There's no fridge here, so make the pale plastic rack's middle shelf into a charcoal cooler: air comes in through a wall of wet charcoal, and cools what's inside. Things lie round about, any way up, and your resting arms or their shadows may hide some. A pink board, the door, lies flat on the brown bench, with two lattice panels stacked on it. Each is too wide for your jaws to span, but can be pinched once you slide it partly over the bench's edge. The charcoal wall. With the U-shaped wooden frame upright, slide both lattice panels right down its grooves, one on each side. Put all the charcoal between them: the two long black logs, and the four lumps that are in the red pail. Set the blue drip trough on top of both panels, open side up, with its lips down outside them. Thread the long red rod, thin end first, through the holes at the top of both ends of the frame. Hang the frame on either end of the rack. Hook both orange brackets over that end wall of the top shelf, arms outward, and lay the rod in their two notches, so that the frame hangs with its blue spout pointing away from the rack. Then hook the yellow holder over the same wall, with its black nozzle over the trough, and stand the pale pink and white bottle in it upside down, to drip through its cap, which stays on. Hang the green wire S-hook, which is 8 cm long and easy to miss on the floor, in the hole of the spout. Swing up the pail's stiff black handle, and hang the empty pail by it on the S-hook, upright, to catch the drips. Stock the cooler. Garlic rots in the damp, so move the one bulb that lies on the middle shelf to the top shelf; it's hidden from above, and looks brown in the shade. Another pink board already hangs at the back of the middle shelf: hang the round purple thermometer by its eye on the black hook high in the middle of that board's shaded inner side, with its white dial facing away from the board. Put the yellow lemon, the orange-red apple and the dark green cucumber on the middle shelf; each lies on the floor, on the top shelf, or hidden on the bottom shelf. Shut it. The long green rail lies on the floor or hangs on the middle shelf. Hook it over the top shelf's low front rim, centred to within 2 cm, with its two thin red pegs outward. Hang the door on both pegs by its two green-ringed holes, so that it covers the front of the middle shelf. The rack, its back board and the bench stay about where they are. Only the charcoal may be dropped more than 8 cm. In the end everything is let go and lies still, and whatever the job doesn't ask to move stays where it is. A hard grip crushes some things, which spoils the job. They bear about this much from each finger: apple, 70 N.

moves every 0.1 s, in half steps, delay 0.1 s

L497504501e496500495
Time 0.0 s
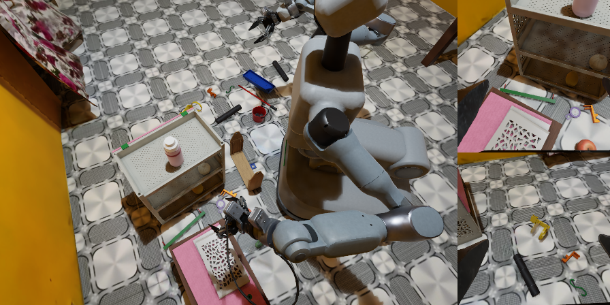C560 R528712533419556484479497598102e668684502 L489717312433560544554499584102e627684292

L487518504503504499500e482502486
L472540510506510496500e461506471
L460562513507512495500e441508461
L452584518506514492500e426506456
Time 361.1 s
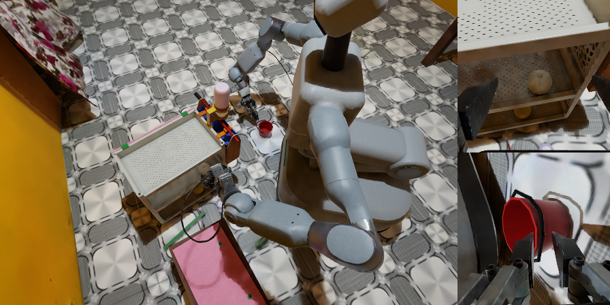C560 R547826488543563435456577545019e561702533 L481748367464556575590500544087e575659271

R510514485
R504506493
hold
R498500499500500500481
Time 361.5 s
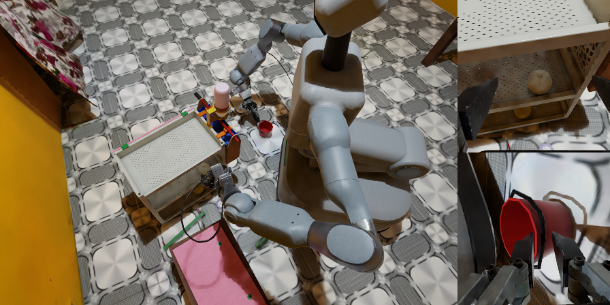C560 R548827486544562435456578545019e561703533 L481748367464556575590500544087e575659271

R498500499500500500481
R498502499500500500490
hold
hold
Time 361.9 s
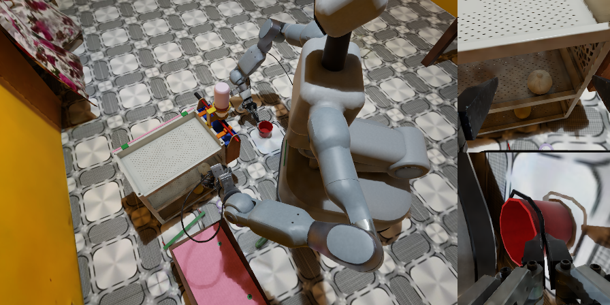C560 R548828486544562435456578544004e562702533 L481748367464556575590500544087e575659271

hold
R499496502505500512496
R502492501510500521496
R503486499511498526496
R504482493510498528496
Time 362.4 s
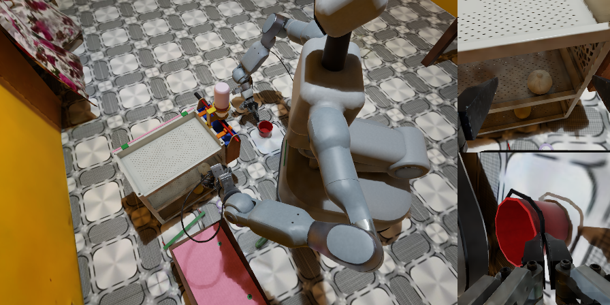C560 R548827486536571439447569549004e568697538 L481748367464556575590500544087e575659271

R505480491510498530496
R505480491510498530496
R505480489510500530496
R507482490510500530496
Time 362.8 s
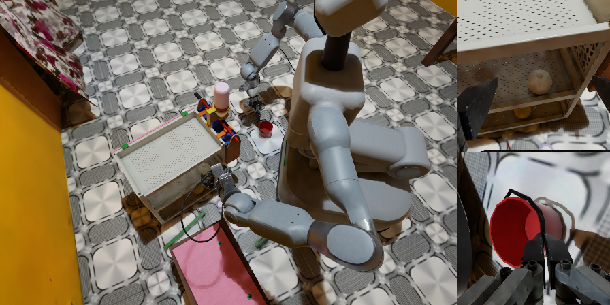C560 R549824486517583447432549555004e582686545 L481748367464556575590500544087e575659271

R510482489510500528496
R514482487510498528496
R514484487510498528496
R516486486510500528496
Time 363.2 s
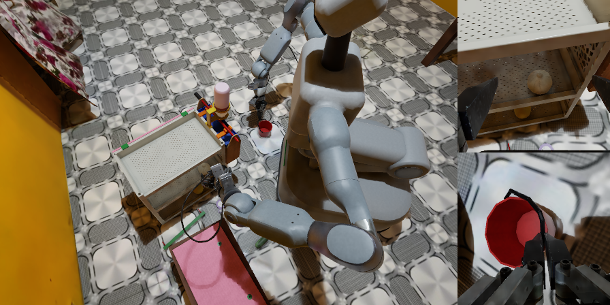C560 R550821486501589454424531558004e592680547 L481748367464556575590500544087e575659271

R518486487510500528496
R521486486509500527496
R522488487510500525496
R522490487510500525496
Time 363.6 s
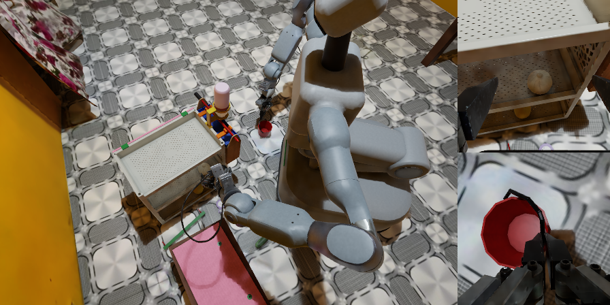C560 R551819485481590462420508560004e599675548 L481748367464556575590500544087e575659271

R522490487509500527496
R523492489510500525496
R521496490506500514496
R518496491505500512496
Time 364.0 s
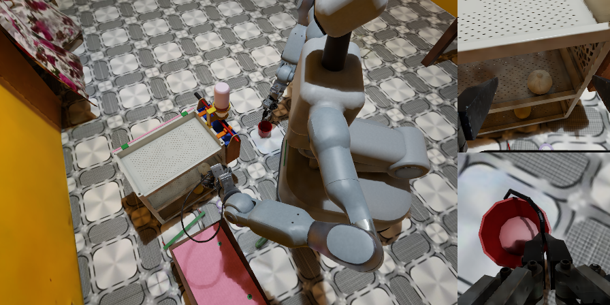C560 R554818483466588468420491559004e603674548 L481748367464556575590500544087e575659271

R512494495507500517496
R518496491505500516496
R516498490506500514496
R515500492506500514496
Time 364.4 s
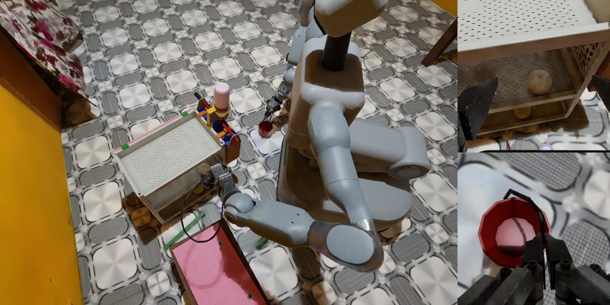C560 R556817483454585473422477559004e603675548 L481748367464556575590500544087e575659271

R516498490506500514496
R514500494503500511496
R513502496503500511496
R512500499506500514496
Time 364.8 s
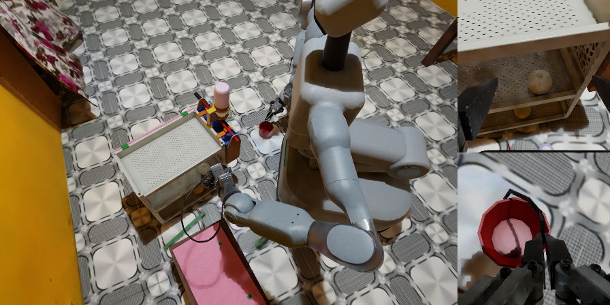C560 R557816482446580476425467558004e602679547 L481748367464556575590500544087e575659271

R513500496508498515496
R513502496505498512496
R513504497505500512496
R513504500506500514496
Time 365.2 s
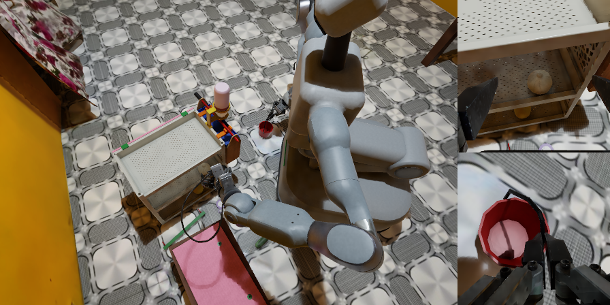C560 R558816481437575479430456556004e600684546 L481748367464556575590500544087e575659271

R515504497506500514497
R514504498506500510496
R511504497
R506502501
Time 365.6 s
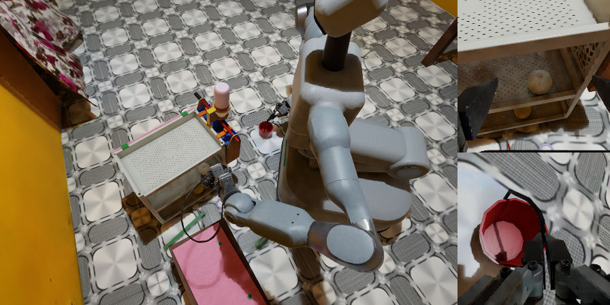C560 R560816481431570482433449554004e599688545 L481748367464556575590500544087e575659271

R504502502
R504502502
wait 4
R502482501
R502464501
R496448498
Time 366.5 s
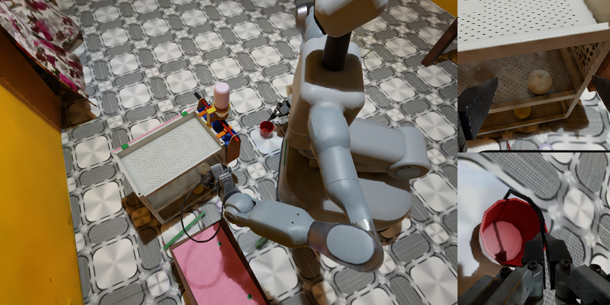C560 R562814481432571482432449553004e601685546 L481748367464556575590500544087e575659271

R491442495
R491428495
R491414495
R491442495
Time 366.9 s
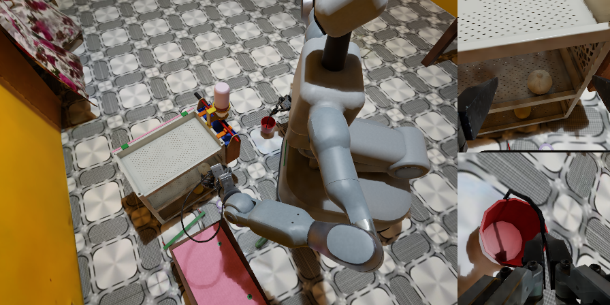C560 R562800481432572482432449553004e605676547 L481748367464556575590500544087e575659271

R491476495
R491494495
R492494498
R494496499
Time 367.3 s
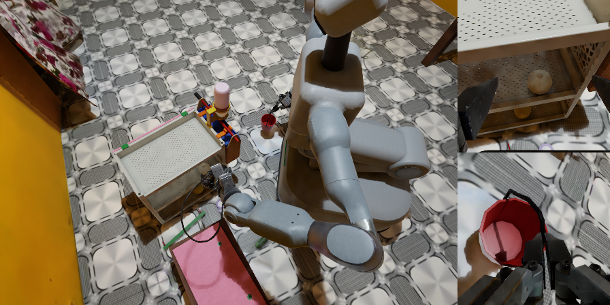C560 R561798481432571482433449554004e607672548 L481748367464556575590500544087e575659271

R496496500
R496496498
R496496500
R496496498
R496496498
R495498497
R495498497
R496496500
R496496500
R495498497
R495498497
R495496497
R496496498
R496498500
R496498500
R496498500
R496498500
R496498500
R496498498
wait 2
R489502490497498501497e496506500
R468514466492488503497e484522501
R439528435487476504496e466540501
R410534413483464507496e445554499
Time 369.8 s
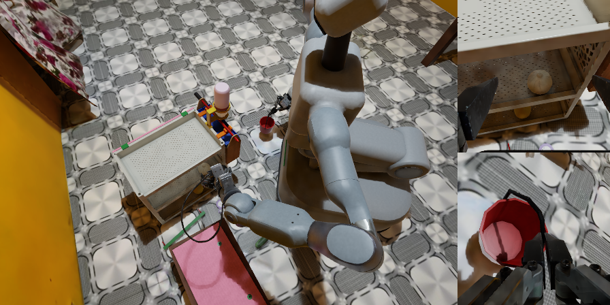C560 R555801473433569472429452551004e602676547 L481748367464556575590500544087e575659271

R390532399482452509496e422556494
R377524399487444512496e402548490
R371516409495438511496e386534487
R374506426503434513496e375514481
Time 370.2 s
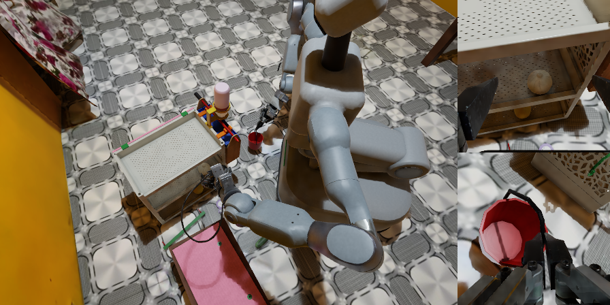C560 R534806451449562440415453524004e585684545 L481748367464556575590500544087e575659271

R376498452511436514496e375494477
R387494476519442512496e386478473
R399490496521450511496e403468475
R419486508518464509496e426468478
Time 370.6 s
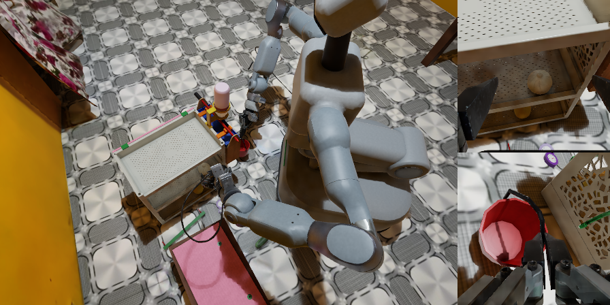C560 R513805443474565429417447482004e564683541 L481748367464556575590500544087e575659271

R449492512512480506496e457476487
R480498508505492503496e483490494
hold
hold
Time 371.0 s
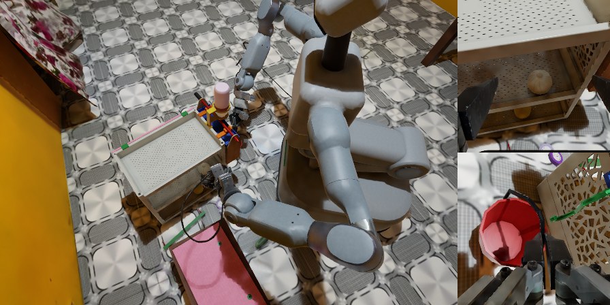C560 R507804444478568430421446472004e556680539 L481748367464556575590500544087e575659271

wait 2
R496500498503504499496
R494498495505508498496
R490496484
R485494481
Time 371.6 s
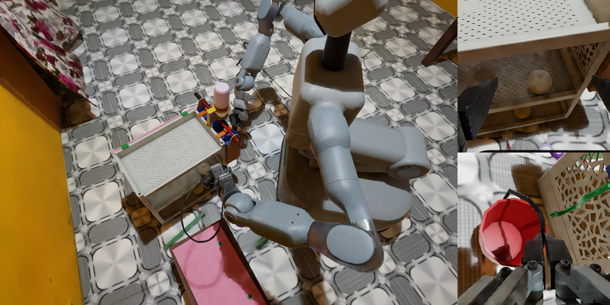C560 R506805443476570433419447473004e555680538 L481748367464556575590500544087e575659271

R481498484
R484500492
R487500491
R487502491
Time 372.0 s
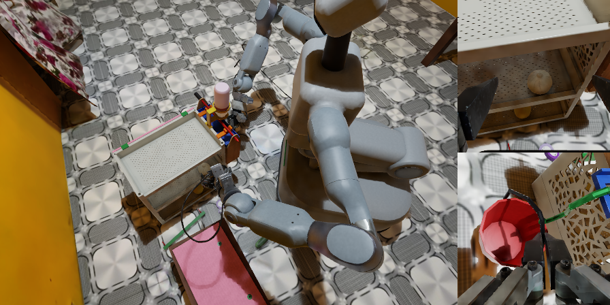C560 R503804441476570433419447473004e553680537 L481748367464556575590500544087e575659271

R487502491
R488502492
R490502493
R492502494
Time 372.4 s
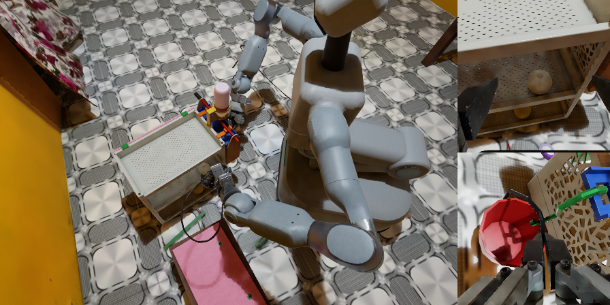C560 R500804439476570433420447473004e551681536 L481748367464556575590500544087e575659271

R496506495
R497508496
R497510496
R495510497
